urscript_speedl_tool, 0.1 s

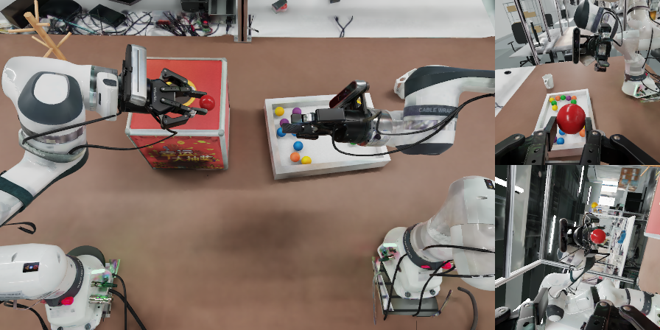R 105 558 329, -98 -20 -8, -21 96 17, 51. L -97 572 389, 91 39 14, 9 14 -99, 34. Camera 1027, 2 92 38, 100 -2 0

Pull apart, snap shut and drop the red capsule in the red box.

speedl(in_tool([-0.005, 0.004, 0.007, 0.06, 0.01, -0.02]), a=5) # right
rq_move(104) # right
speedl(in_tool([-0.154, -0.190, -0.060, -0.02, -0.44, -0.13]), a=5) # left
rq_move(255) # left
